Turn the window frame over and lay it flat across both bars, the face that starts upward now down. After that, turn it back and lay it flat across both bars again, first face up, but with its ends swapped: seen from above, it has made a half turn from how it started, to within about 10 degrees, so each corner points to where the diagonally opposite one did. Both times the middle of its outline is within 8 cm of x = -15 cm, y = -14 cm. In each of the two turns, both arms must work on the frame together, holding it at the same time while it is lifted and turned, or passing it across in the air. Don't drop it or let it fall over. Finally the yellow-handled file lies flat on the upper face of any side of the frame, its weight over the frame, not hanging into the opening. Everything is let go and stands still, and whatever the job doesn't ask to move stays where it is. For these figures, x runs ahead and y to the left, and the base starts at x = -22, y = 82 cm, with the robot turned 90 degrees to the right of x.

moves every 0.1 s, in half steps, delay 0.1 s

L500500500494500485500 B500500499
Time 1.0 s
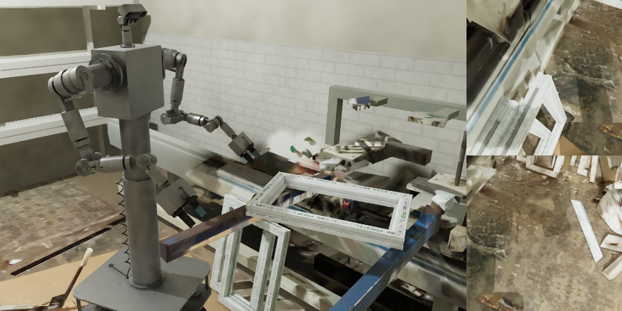C520 R468684584569565469461497408082e358648625 L529701782569569476464504407082e420651826 E500548

R497506499 L500498500490502470500
R497506499 L495506504489502468500
R497506499 L495504504487502469500
R497506499 L494506502488500470500
R496506500 L496504502487500469500
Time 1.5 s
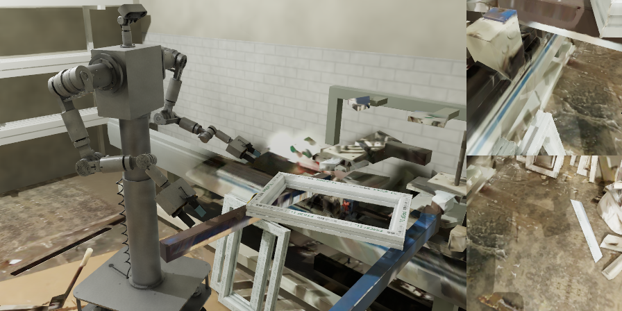C520 R467684584569565469461497408082e357648625 L530699781584543469464504407082e410651818 E500548

R497504499 L496502502487500469500
L496504502487500469500
L499500503487502469500
L501498502489502468500
L500504500489502468500
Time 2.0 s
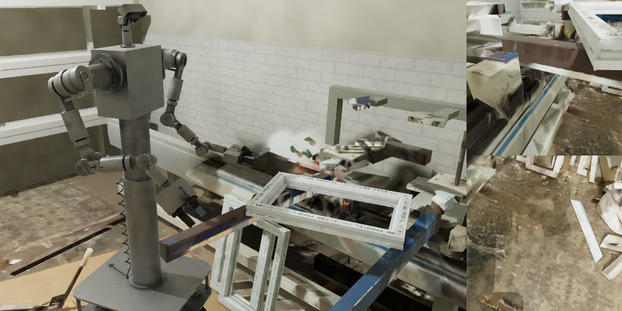C520 R467684584569565469461497408082e358649625 L529699781593510464464503407082e415650805 E500548

L500504500487502469500
L501500502489502468500
L503492503490502471500
L505504502494504481500
L497506497494504481500e515556531
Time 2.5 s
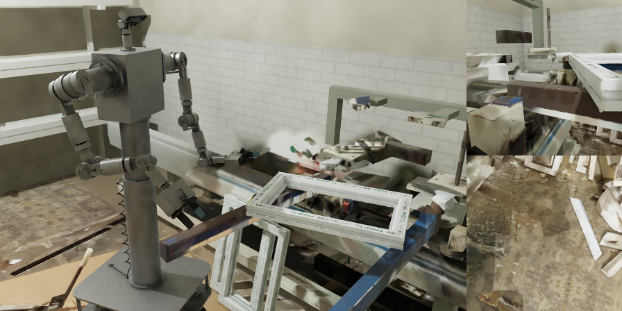C520 R467685584568566469461497408082e358653624 L530697781592480465465503406082e442652808 E500548

R500494500 L497508499495502483500e512556530
R498488501 L496506500494504481500e520552528
R498486501 L492506490494506481500
R499484503 L496504500493502483500e522548511
R499482503 L497506499493504483500e520548511
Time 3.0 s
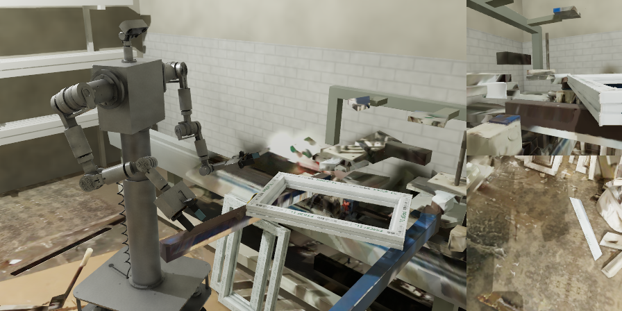C520 R467687583568566468460497408082e361664622 L530697781587464467465503406082e445665810 E500548

R498482501 L495504493495506483500
R498482501 L498506501494502481500
R499482503 L496504500495502483500
R498482501 L497508499492502482500
R498482501 L496504502493502483500
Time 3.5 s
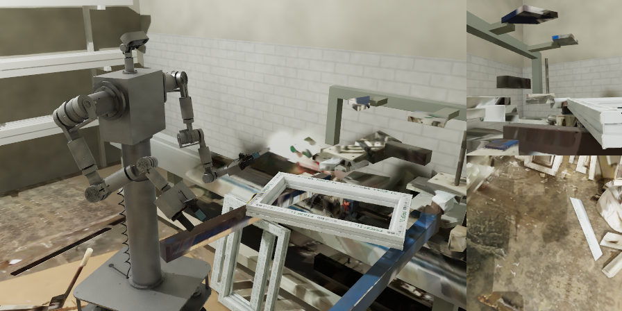C520 R467687583569566468460497408082e366674619 L530697781580449468465504406082e449676811 E500548

R498480501 L497506499494504481500
R498480501 L500510500497502488500
R496482502 L498508501
R496480502 L496506502e502496504
R498480501 Le502492504
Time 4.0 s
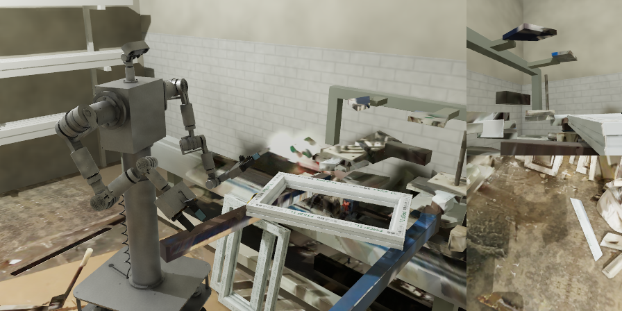C520 R467687583569566469461497408082e371681617 L530697781574440470465504406082e452684810 E500548

R498484501e504488498 Le498492505
R498488501e500490500 Le497492503
R500494500e499492503 Le495492504
Re497492503 Le497492503
Re494494502 Le496492502
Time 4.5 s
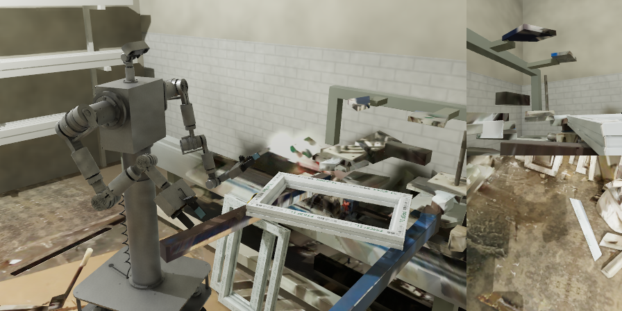C520 R467685583569566469461497408082e372681616 L530697781574440469464504407082e453684811 E500548

Re494494502 Le496492502
Re495494504 Le496492502
Re493494505 Le496492502
Re493494505 Le496492502
L503502501e500502504
L508502503503502501500e500502515
L513504505509504501500e500502530
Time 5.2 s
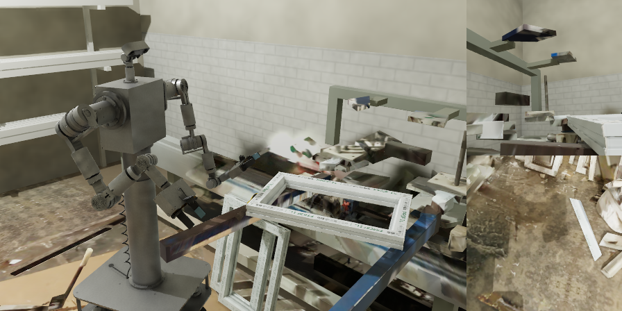C520 R467685583569566469461497408082e372680616 L530697781573440469464504407082e453683812 E500548

L520504511513506501500e501502545
L524500512519508499500e499500561
L525496513524508496500e497498572
L522490512528508495500e497492581
L522482512533510491500e498486590
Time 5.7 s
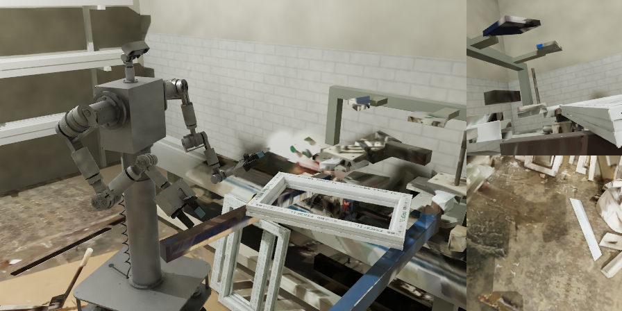C520 R467685583568566469461497408082e372680616 L536697783570446453458521412082e453683826 E500548

L516474508538514487500e501478591
L510466504545514484500e497470598
L504460500550514479500e496462601
L497456499552514474500e500454593
L490456496554514469500e502446588
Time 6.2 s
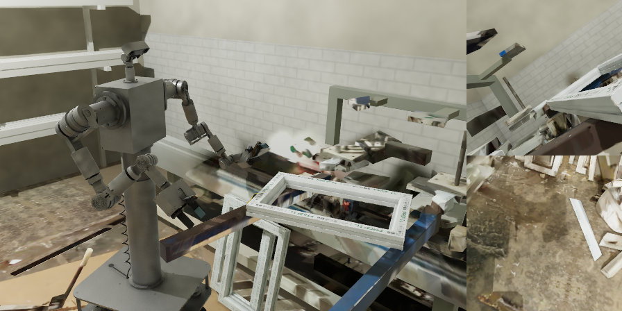C520 R467685583568566469461497408082e372680616 L539688783555462425454561435082e453675851 E500548

L484454492556514464500e504440583
L478456489558512461500e503436576
L475458487555512460500e502434568
L472460485552512459500e507434558
L475460487548512459500e507434549
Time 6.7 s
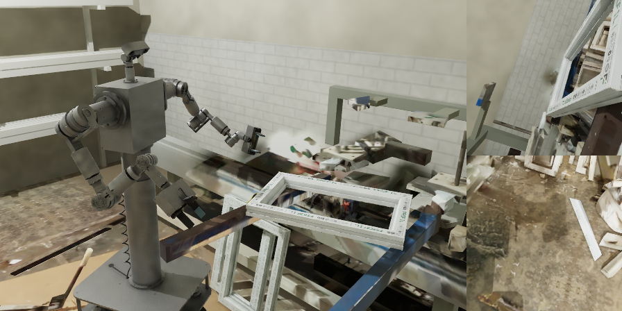C520 R467685583568566469461497408082e372680616 L534677780537493407479596484082e454659871 E500548

L474462485542512461500e508438540
L475464487536510461500e507444532
L477470486531508465500e506450526
L481474486523508473500e507460517
L485480489516506481500e505472511
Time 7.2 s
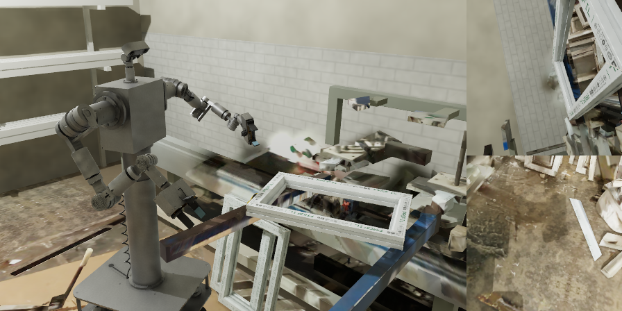C520 R467685583568566468461497408082e372681616 L528667776530515406514597520082e455644881 E500548

L491488493508504488500e503484507
L495498498e501494502
hold
hold
hold
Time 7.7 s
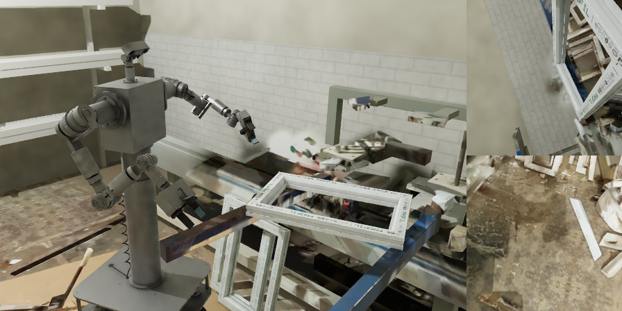C520 R467685583568566468461497408082e372681616 L526665775529518406522594525082e456640882 E500548

hold
L498502501502500499500e501496502
L499502507508502494500e502486506
L497502514515506485500e504472509
L495502519523510477500e507456512
L493502525532514474500e510442513
L492502527536518468500e513432512
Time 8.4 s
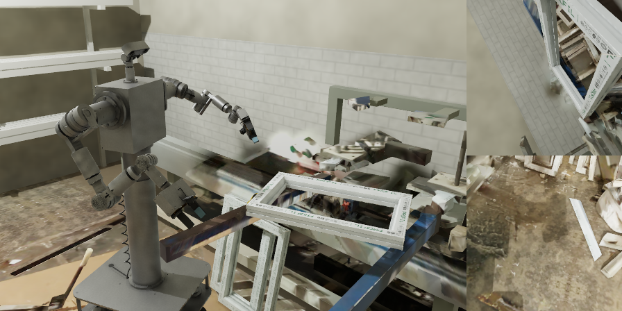C520 R467685583568566468461497408082e372681616 L525665778527528408536586537082e458632884 E500548

L490504528543524463500e518420506
L487508527549532460500e523410499
L486506523552538457500e528404489
L485506521555542456500e530400479
L481514517560550456500e536400466
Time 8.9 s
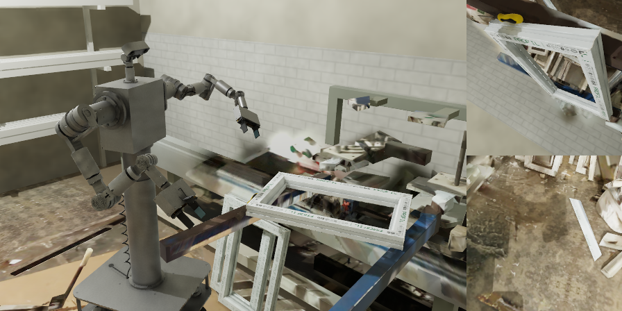C520 R467685583568566468461497408082e372681616 L522666786519559421575542550082e463609883 E500548

L485512511559556454500e540396451
L486510503560562456500e541402438
L486512497560568458500e545408421
L488514487559572459500e544416408
L488514477558576461500e544428396
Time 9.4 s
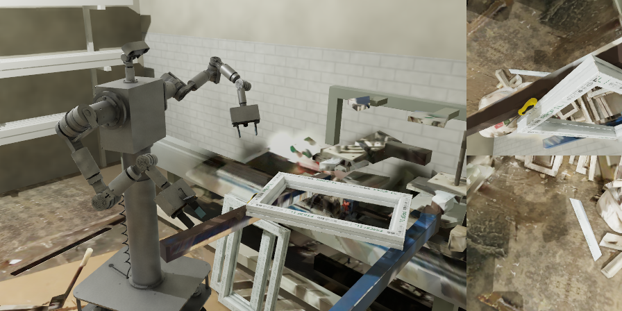C520 R467685583569566469461497408082e372681616 L519669787516588456599484503082e473583867 E500548

L486514465555582465500e542442386
L484514450551584466500e537454379
L482518440547582468500e531466375
L476520430541582473500e525480375
L468522422536582477500e519490378
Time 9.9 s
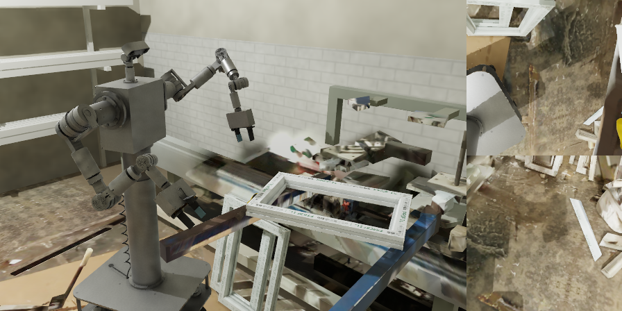C520 R467685583569566469461497408082e372681616 L515673776527595487561472425082e483569837 E500548

L459526415532578478500e512502383
L449528413527574480500e508510387
L442528411522570485500e501514396
L441528418516562487500e497518408
L438526428513556490500e494520422
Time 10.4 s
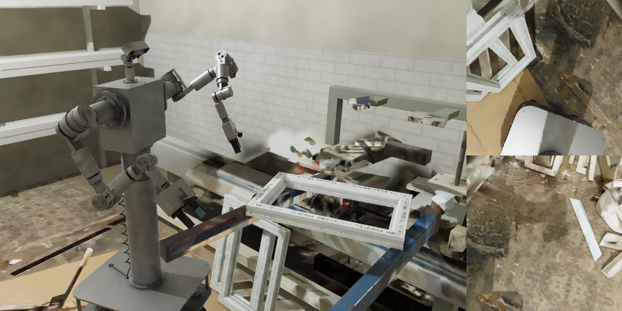C520 R467685583569566469461497408082e372681616 L504679753539591488492490401082e485570808 E500548

L440522438510546492500e492518434
L447520450507536495500e491516447
L460516467506526498500e494512464
L476510479502516499500e496508480
L488506492500506500500e499504492
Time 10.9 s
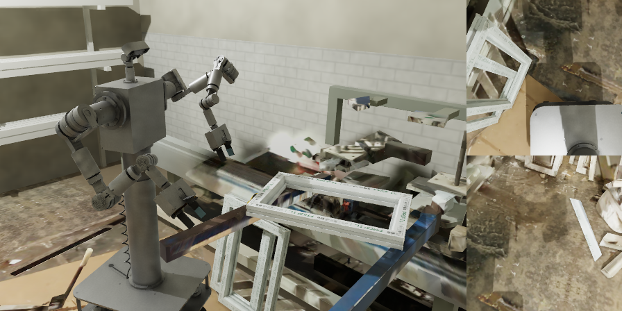C520 R467685583569566469461497408082e372681616 L492683740540590481459499409082e484573793 E500548

L494504500
L494504500
L496502500
L496502500
L496504500
L498504501
hold
